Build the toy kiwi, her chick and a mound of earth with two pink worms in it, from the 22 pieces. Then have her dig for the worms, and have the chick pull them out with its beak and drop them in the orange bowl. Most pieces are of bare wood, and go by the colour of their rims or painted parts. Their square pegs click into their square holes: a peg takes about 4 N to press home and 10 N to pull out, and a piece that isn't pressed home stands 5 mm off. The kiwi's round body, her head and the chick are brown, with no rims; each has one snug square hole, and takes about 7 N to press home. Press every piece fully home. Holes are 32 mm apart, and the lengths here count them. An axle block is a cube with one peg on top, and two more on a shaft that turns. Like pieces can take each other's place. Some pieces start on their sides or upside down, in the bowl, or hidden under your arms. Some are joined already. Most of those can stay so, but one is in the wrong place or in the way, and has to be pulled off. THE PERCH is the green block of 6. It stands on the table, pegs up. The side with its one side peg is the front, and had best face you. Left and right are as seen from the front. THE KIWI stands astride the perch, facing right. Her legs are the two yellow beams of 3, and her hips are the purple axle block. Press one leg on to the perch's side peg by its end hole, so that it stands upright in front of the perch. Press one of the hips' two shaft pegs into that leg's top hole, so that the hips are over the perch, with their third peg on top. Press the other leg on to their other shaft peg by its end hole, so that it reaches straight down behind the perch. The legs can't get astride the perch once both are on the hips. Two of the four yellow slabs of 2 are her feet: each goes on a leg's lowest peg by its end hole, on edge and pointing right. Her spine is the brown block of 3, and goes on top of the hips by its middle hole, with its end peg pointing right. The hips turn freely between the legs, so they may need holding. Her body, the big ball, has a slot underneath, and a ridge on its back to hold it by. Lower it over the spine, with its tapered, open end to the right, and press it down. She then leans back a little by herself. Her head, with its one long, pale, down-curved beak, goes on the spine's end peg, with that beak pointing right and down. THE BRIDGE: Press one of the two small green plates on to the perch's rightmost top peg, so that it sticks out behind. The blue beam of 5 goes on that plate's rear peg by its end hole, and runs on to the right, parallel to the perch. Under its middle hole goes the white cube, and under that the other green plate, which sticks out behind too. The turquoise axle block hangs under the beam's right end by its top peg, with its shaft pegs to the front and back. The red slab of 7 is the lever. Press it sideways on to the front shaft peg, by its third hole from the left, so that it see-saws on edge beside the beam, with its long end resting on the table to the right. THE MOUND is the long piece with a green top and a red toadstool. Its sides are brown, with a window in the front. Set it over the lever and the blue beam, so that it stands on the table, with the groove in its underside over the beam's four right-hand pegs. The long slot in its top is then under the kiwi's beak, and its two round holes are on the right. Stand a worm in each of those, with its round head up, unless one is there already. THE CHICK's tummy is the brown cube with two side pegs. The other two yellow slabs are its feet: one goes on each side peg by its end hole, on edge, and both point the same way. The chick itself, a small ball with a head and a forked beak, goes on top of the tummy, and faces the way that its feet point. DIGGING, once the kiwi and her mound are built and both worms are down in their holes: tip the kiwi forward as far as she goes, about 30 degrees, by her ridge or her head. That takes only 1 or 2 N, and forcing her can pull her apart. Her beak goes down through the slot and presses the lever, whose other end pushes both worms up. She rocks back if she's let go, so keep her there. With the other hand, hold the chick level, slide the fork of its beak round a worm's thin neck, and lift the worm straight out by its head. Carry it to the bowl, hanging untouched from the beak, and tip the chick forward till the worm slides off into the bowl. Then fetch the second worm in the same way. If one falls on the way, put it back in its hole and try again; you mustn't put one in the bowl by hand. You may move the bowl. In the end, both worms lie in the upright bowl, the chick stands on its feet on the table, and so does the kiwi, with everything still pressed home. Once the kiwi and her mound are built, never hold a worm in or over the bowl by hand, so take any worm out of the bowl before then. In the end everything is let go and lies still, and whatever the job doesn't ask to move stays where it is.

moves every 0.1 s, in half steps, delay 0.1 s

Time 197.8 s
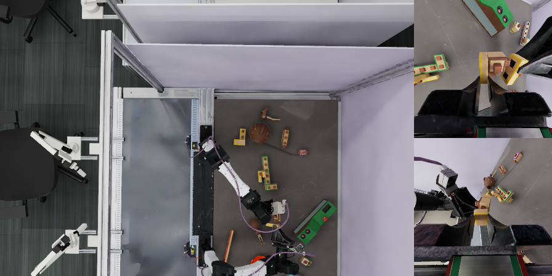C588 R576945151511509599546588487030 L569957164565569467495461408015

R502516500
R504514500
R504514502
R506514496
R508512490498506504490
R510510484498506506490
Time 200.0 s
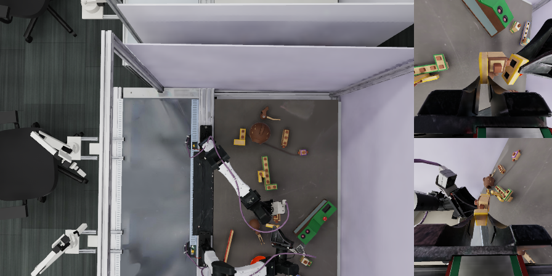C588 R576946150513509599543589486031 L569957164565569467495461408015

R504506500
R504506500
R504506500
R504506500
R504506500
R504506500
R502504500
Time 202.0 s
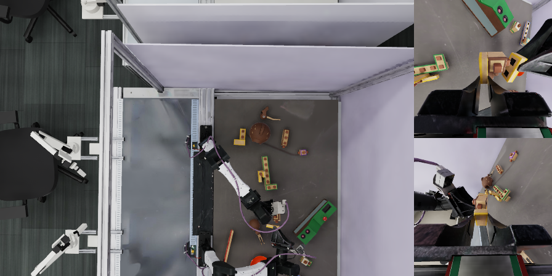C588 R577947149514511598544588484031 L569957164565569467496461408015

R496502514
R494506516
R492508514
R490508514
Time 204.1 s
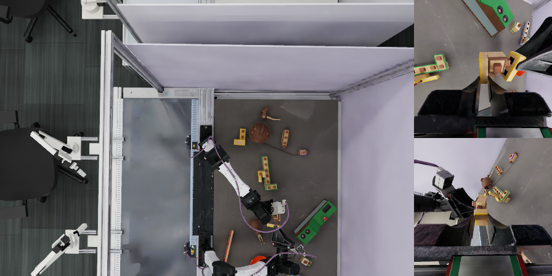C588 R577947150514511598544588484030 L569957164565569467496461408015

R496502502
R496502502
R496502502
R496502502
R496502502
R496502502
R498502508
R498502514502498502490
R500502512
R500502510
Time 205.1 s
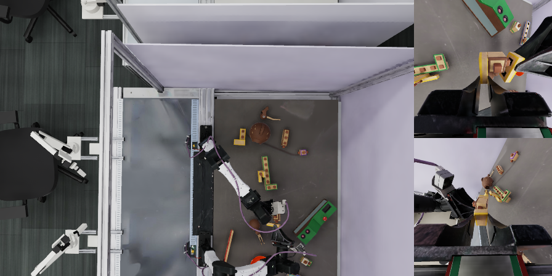C588 R577947152513511599545588484031 L569957164565569467496461408015

R500506504
R500506502
R498506504
R498504504
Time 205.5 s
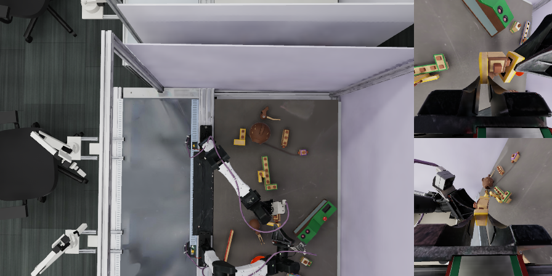C588 R577947152512510599545588485030 L569957164565569467496461408015

R498502506
R498502506
R498500506
R498498506
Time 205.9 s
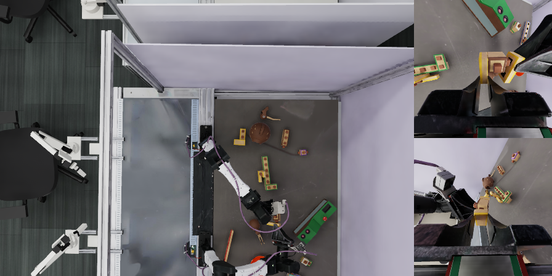C588 R577946153512510599545588485030 L569957164565569467496461408015

R500498506
R500496508
R500494508
R500492508
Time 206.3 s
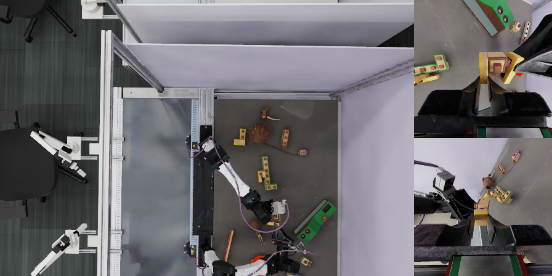C588 R577946153512511599544589485031 L569957164565569468496461408015

R500492506
R500492504
R500492504
R498492504
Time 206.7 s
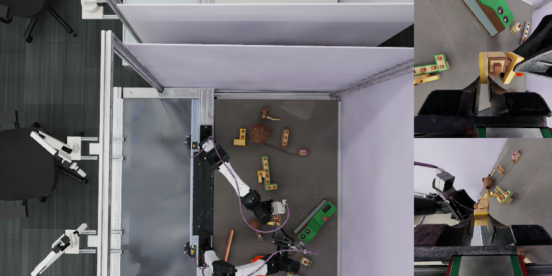C588 R577946153512511599543589485031 L569957164565569468496461408015

R500492504
R500492504
R500492504
R498492504
R500492504
R498492504
R498494504
R498492504
R498494504
R498492504
R498492504
R498492502
R498494502
R498494502
R498492502
R498492502
R498494502
R498492502
R498494502
R498494502
R498492502
R498492502
R498494502
R498492502
R498492502
R500492504 L496502494500504502490
R502490506500496496490 L490504486498508502490
R500490508498496496490 L488504482498508504490
R500488510496494496490 L486504480498510504490
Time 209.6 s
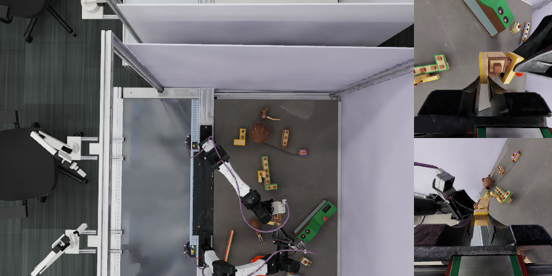C588 R578946154513511599543589484030 L569957165565569468496461408015

R500488510492492496490 L484506480498510504490
R498486510490492496490 L484506478498510504490
R496486510486492496490 L482506478498512504490
R492488510484492496490 L478508478498512506490
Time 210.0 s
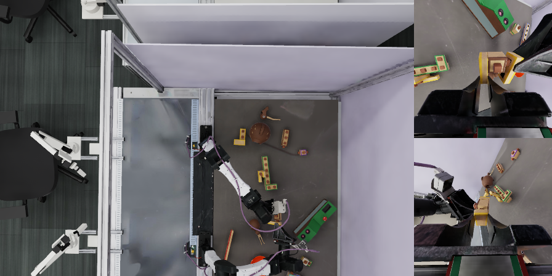C588 R578946154510515598543589482030 L570957165565569468497460408015

R492490510484490498490 L478506476498512504490
R490492512482490500490 L478504474498512504490
R488494510484490500490 L477500472496512504490
R488498510482490502490 L479496470494512502490
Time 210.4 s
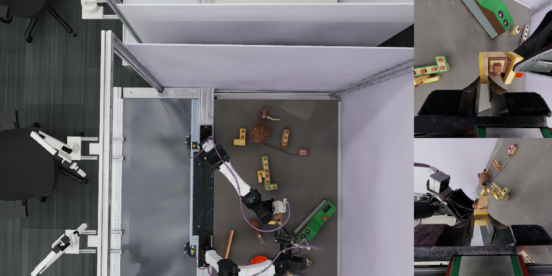C588 R579946155507525597543587475031 L570957165566568468497460408015

R488500508484490502490 L479492468492512502490
R488502508484492504490 L481488468492512500490
R488504508486492504490 L483484466490512498490
R488506506486494504490 L485480464488510498490
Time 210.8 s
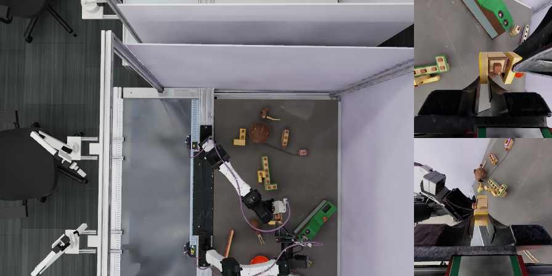C588 R579946155505532595543585469031 L570957165565568468497460408015

R490508506488494504490 L489474464488510496490
R490510506488494504490 L491470464486510494490
R490512510492496508490 L491460452482512492490
R490514516494496510490 L491448442476514488490
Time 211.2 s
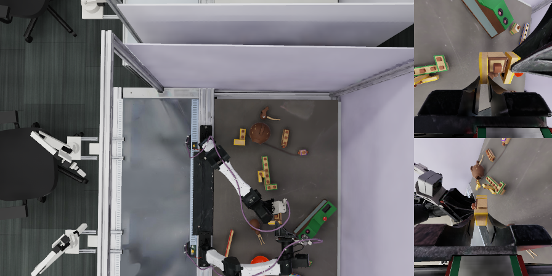C588 R579946155503537593543583465031 L570957165565569467496459409015

R488516520496496512490 L489436430470516487490
R488518524498496514490 L486422420464518485490
R490516524498494508490 L488422420466518485490
R490514522498492500490 L491422422466518483490
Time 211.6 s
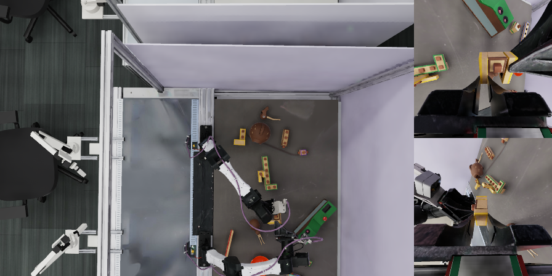C588 R578947156502539592542583464031 L569957165564569466496459409015

R490512522498490494490 L491422422466518483490
R490510522500488490490 L491420422466516483490
R490510520502488492490 L491420422464516483490
R490508520502490494490 L491420422464516483490
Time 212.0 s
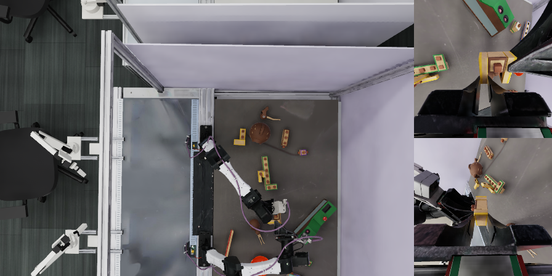C588 R578947156502540592543583463031 L569957165564570467496460409015

R490508520500494502490 L491420422464516483490
R492510520500496508490 L491420422464516483490
R492506516500498506490 L495436438472512487490
R494504512 L497450452478508488490
R494502510502498502490 L499460462484506490490
R496502508 L499466466486506490490
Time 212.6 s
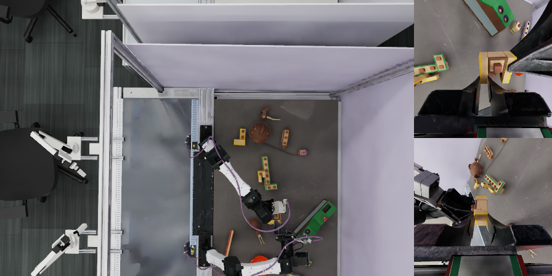C588 R578948156502540592543583463031 L569957165564570467496460409015

R496500506 L500472474490504492490
R496500504 L500478480492502492490
R496498504 L500482484494502494490
R496498502 L500486488496500494490
R498498502502500502490 L502490492498500496490
R498496500 L502494498500498496490
R498496500 L502498502502498496490
R498496500 L502498504
R498494500
R498496500
R498496500
R498496500
R498496500
R498494500
R498494500
R498494500 L500496502
R498494500 L500496502
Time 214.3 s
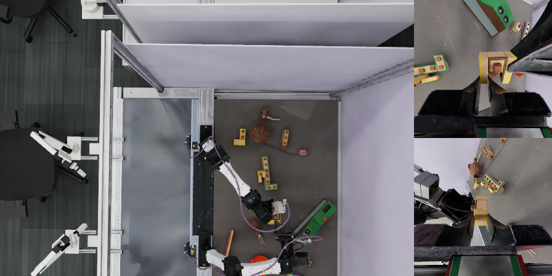C588 R578948156502540592543582463031 L569958164564569467496460408015

R498494500 L500496502
R498494500 L500496502
R498494500 L500496502
R498494500 L500496502
R498494500 L500496502
R498494502 L500496502
R498494502 L500496502
R498494502 L500496502
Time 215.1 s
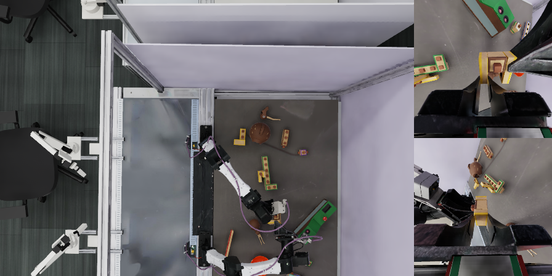C588 R578948156502540591542583463031 L569958164564569467496460408015

R498494502 L500496502
R498494502
R498494502 L500496502
R498494502 L500496502
R498494502
R498494502 L500496502
R498494502
R498494500
R500498500500500500540 L500496502
R500500498500500500540
R500500500500500500540
R502504498498500498524 L502498504
R504506498496500498519 L504498504
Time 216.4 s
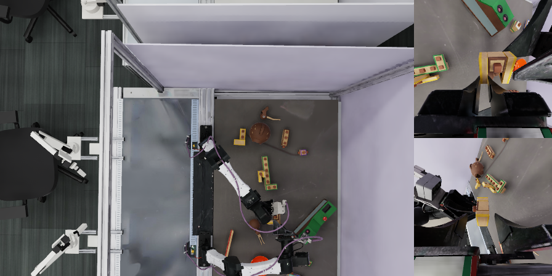C588 R578947156501539592542584465076 L569958164564569467494461408015

R504508498496500498513 L504498504
R504508498 L504498504
R504512496 L504498504
R504512496 L498504510
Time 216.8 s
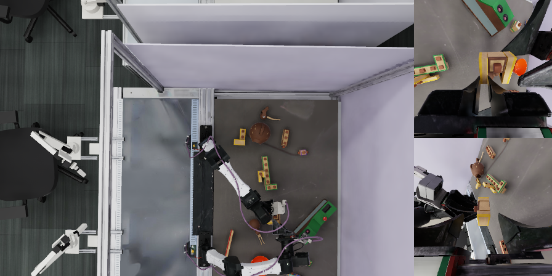C588 R578946156501538592542584465089 L569958164564569467494461408015

R504512496 L492510516
R504512498 L479524528
R504510498 L473534535
R504510496 L469530535496502500490
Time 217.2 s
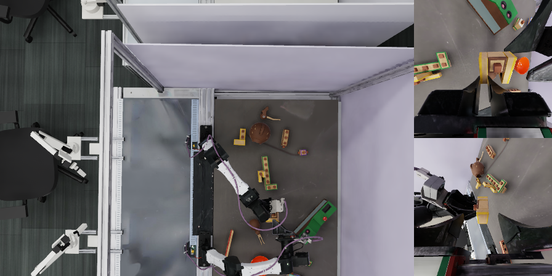C588 R577946156501539592541584465089 L566960168564570468495462408015

R506510496 L471522531492508498490
R506506488 L476500520488520494490
R506504480 L480486514484530494490
R503498464496500496500 L486470508482540490490
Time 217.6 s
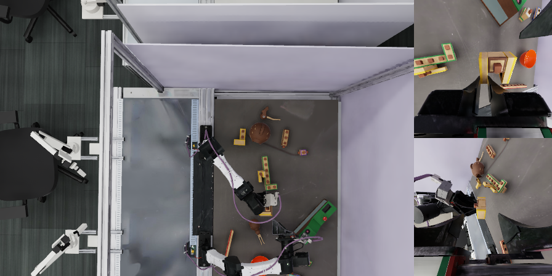C588 R577946156500538592541584465089 L559963174561570464490462408015

R503494450496500494500 L490462506480544488490
R503490444498502488500 L490464504482548486490
R499488448500500482500 L486466500482552484490
R495488462501498472500 L490480492482552480490
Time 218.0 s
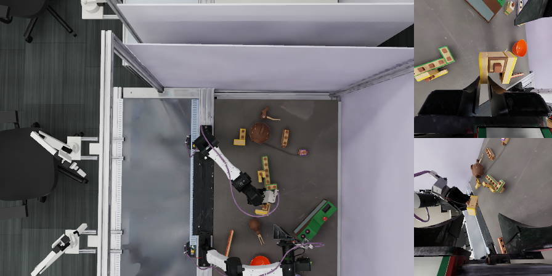C588 R579943150503538593544583465089 L556957177556564448471456415015

R495482472505496462500 L496492486482552478490
R496478480505496452500 L506508476484550478490
R492476482505498450500 L513514470484544478490
R494474486505498450500 L517514470484538478490
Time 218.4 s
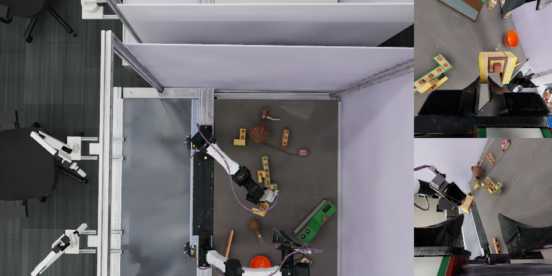C588 R579943147505534594552579468089 L555956178548556432450454427015

R500478490503498454500 L519518470486532480490
R506488492501498458500 L519522474488528482490
R508498492501500464500 L522526476490526484490
R508500492499500468500 L520530480490524488490
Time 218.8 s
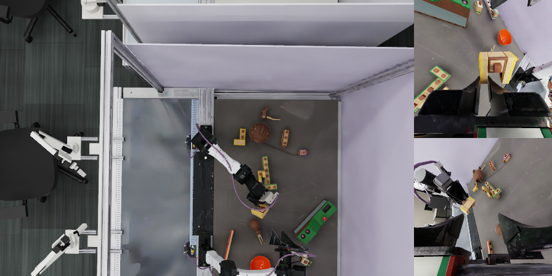C588 R578939146509529595565571472089 L556956175542547423436456437015

R506500492499502470500 L518530482492522488490
R506496494499502470500 L516528484492520490490
R502496494498502476500 L514524486494516492490
R504494494498502480500 L514520490494510496490
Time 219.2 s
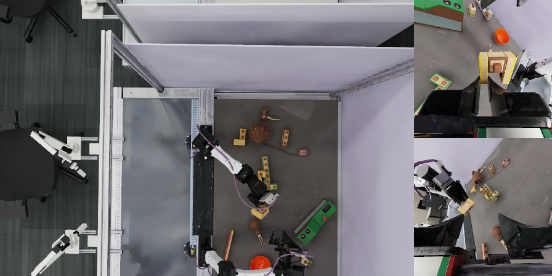C588 R579941146511526596571565474089 L557957173538543418428458445015

R502494494496502484500 L512522494496506500490
R500496494496502488500 L512524496
R498498492496504490500 L510526496
R498496492496504490500 L512526498
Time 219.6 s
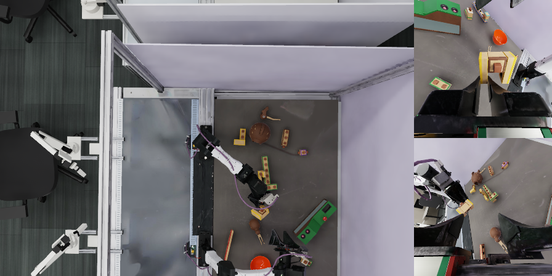C588 R580940146512526596573563474089 L557957172537540416425459447015

R498498494496502490500 L512526498
R496498492496502490500 L510526498
R496498492496504492500 L510526498
R496498492496504492500 L510526498
R496498492496504492500 L510528498
R496498492496504492500 L510526498
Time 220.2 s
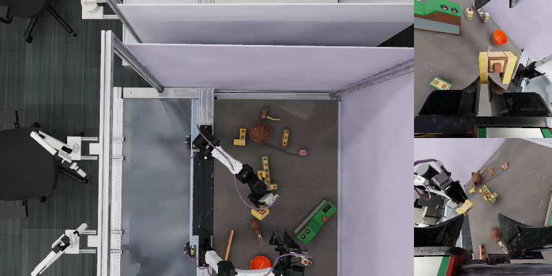C588 R580940146512525596574563474089 L557957172537540416425459448015

R496498492496504492500 L510526498
R496496494496502492500 L508520498
R498498494496502494500 L508518498
R498500494496502494500 L506518498
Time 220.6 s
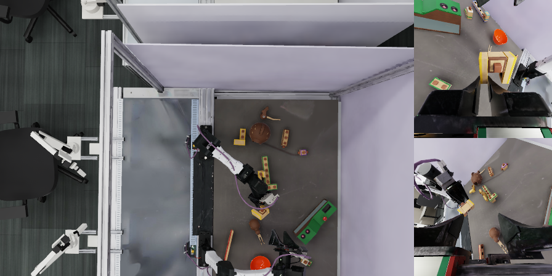C588 R579940146513525596574562474089 L557958172537540416425459448015

R498500494496502496500 L506518498
R498500494496502496500 L506518498
R498500494496502496500 L504512498
R500500494496502496500 L504510498
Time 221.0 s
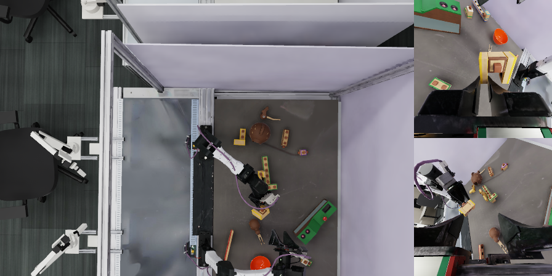C588 R579940146513525596574562474089 L558959172536540416426458448015

R498500494496502494500 L504510498
R498500494496502496500 L504510500
R498500496496502496500 L504510500
R498500496496502496500 L504510500
R498500496496502496500 L502508500
R500504498496502492500 L502510498498506498490
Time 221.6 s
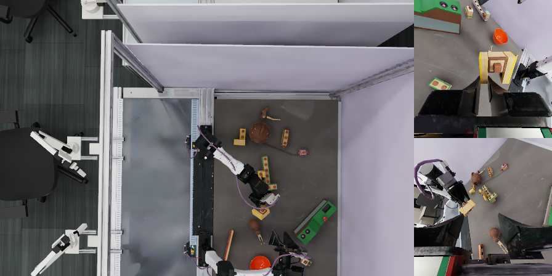C588 R580940146513525596575561474089 L558959172536540416425458448015

R502506500496502490500 L504512496498508494490
R510516506498502484500 L506512492494518486490
R518524512500500478500 L508512488492526478490
R522532518502500476500 L506506486487534470490
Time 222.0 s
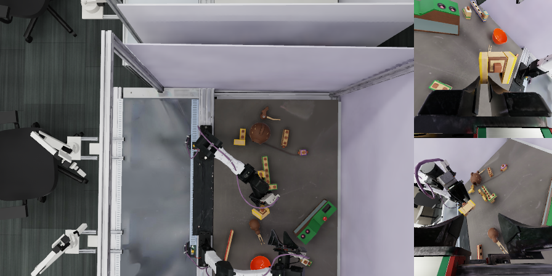C588 R579941146514525596577558474089 L558960172534538414422460452015

R524532522503500472500 L504502484485538464490
R521526528505498470500 L500494484483540458490
R517518532507496466500 L498492484481540456490
R511508534507494464500 L496490488481540454490
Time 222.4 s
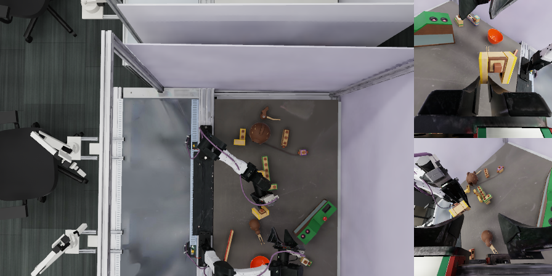C588 R581948147516522596581552474089 L560962170525529407411469467015

R505504532507494462500 L494492492481540452490
R495502532507494460500 L492492496483540452490
R489500532507494460500 L490494498483538452490
R481498530509494458500 L486496500483536452490
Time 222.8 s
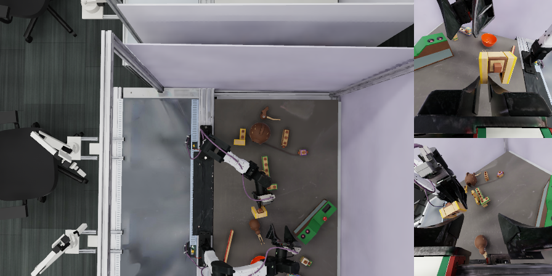C588 R580951151516517597588541478089 L560961170513517402402487485015

R479494528509494458500 L484498502483536454490
R473494527509494458500 L484500504487530460490
R471490527509494458500 L486500506489526466490
R462490525509494458500 L488502504494518476490
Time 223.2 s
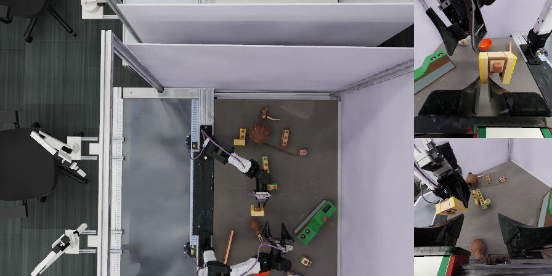C588 R575954154515510598595528483089 L559961170500508400400507500015

R456490525509494458500 L490504504496512486490
R450490521509494458500 L494510502498508494490
R448488521509496458500 L496514502
R444488519509496458500 L498516504
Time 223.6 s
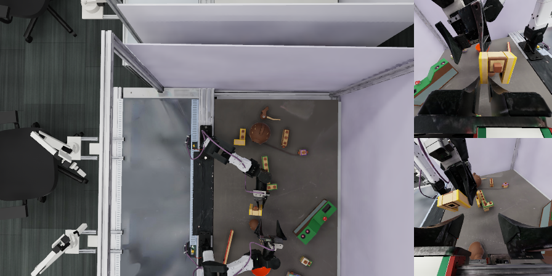C588 R567955156512504599598513488089 L558959170495504400402517506015

R444486517509496460500 L500516504504500506490
R458486513507498468500 L500516504504500506490
R466486511507500474500 L500516504504500508490
R472488509508502478500 L500516504504500508490
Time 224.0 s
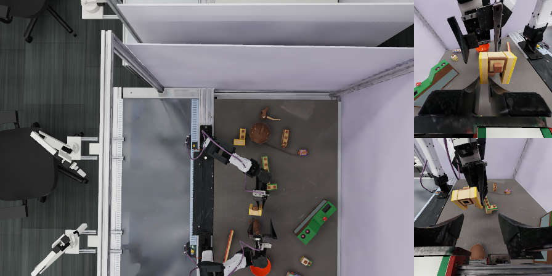C588 R557954158507499600600495493089 L558959170494504400402519507015

R472494509506502484500 L500516504504500508490
R476494508506504486500 L500516504504498508490
R484492508506504490500 L500516502504498508490
R486494508506504492500 L500516502504498508490
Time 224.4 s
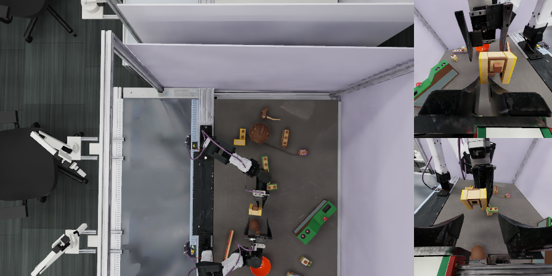C588 R553954158504497600599488495089 L558959170494504400402519507015

R488500508506504494500 L500516502504498508490
R486502506506504496500 L500516504504498508490
R490502506504506498500 L500516502504498508490
R494500506504506500500 L500516502504498508490
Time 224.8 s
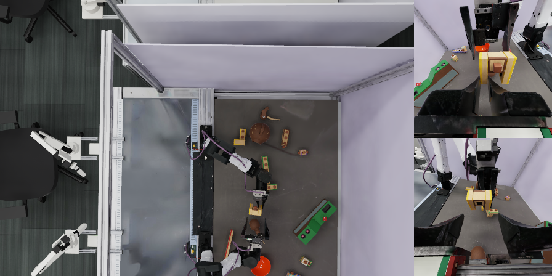C588 R550953158503495600598483496089 L558959170494504400402519507015

R498500506504506502500 L500516502504498508490
R502502508504506502500 L500516502504498508490
R502504506504506504500 L500516502504498508490
R504504506504506506500 L500516502504498508490
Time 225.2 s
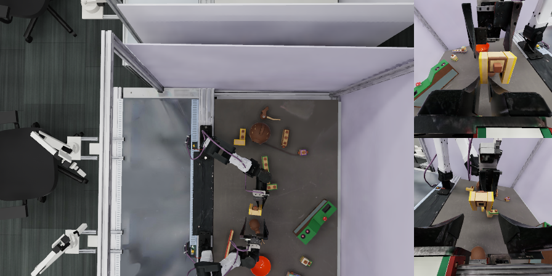C588 R549953158502495600598480497089 L557959170494504400402519507015

R504506506504508506500 L500514502504498506490
R506506506504508508500 L502510502
R506508506502508508500 L502506502
R508506506504508508500
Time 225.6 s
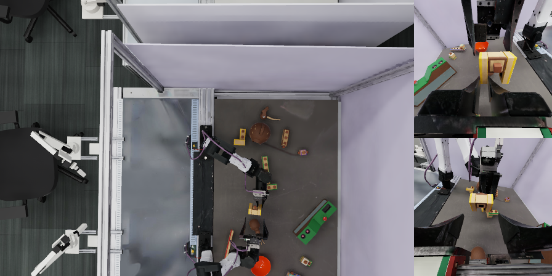C588 R549953158502495600598480497089 L557961170494505400402516507015

R508506506504508508500
R508506506504508506500
R508506506502508508500 L504500500
R508508506502508508500
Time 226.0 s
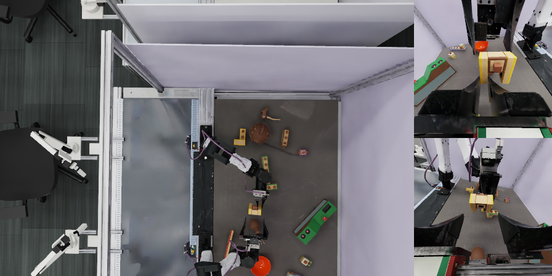C588 R548952158502495600598479497089 L557961170494506400401515507015

R508508506502508508500
R508508506504508506500
R508506506504508506500
R508506506504508506500
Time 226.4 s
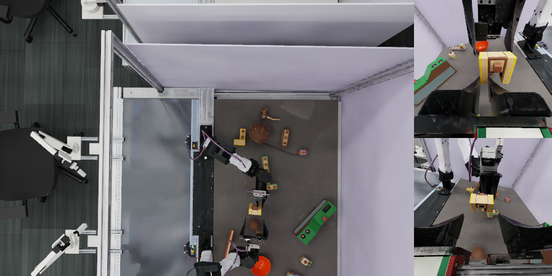C588 R548952158502495600598480497089 L557961170494506400401515507015

R510508506504508508500
R510508506502508508500
R510510506502508508500
R510510506502508510500
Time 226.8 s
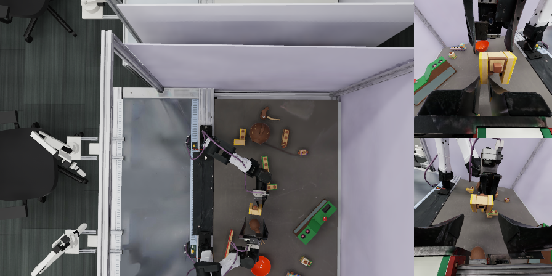C588 R548952158502495600598479497089 L557961170494506400401515507015

R508508506504508508500
R510506506504508508500
R510506506504508506500
R510508506502508508500
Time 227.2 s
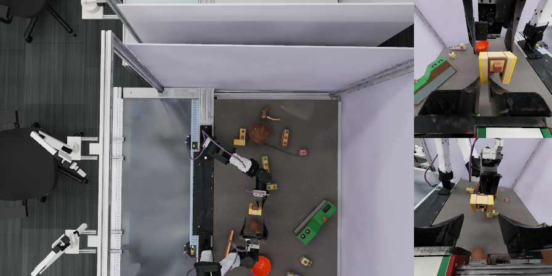C588 R548952158502495600598479497089 L557961170494506400401516507015

R510508506502508508500
R510510506502508508500
R510508506504508508500
R510506506504508506500
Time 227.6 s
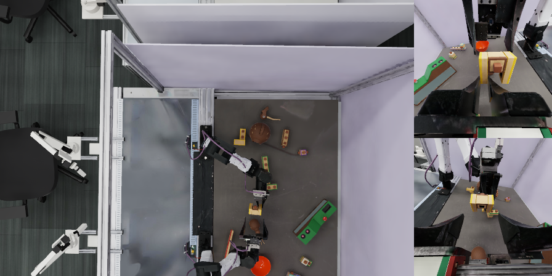C588 R548953158502495600598480497089 L557961170494506400401516507015

R510506506504508506500
R510508506504508508500
R510508506502508508500
R510510506502508508500
